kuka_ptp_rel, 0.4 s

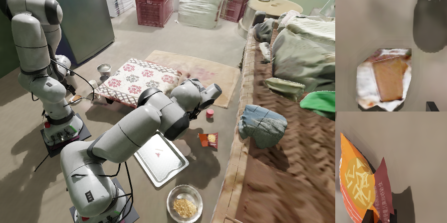R joints -3 65 18 -69 7 112 -40, 626 -68 50, -38 35 -86, 58 -63 -51, 19. L joints 22 18 40 -157 -80 164 110, 101 617 93, 12 5 -99, 46 -89 1, 88. Camera 73 -608 1008, 41 52 -75, 79 -62 0

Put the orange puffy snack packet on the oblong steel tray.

R: PTP_REL {A1 -3.79, A2 -13.56, A3 1.51, A4 -18.24, A5 3.48, A6 5.34, A7 0.50}
R: GRIP(0.0)
L: PTP_REL {A1 0.00, A2 0.00, A3 0.00, A4 -0.02, A5 0.08, A6 0.00, A7 0.00}
L: GRIP(87.9)
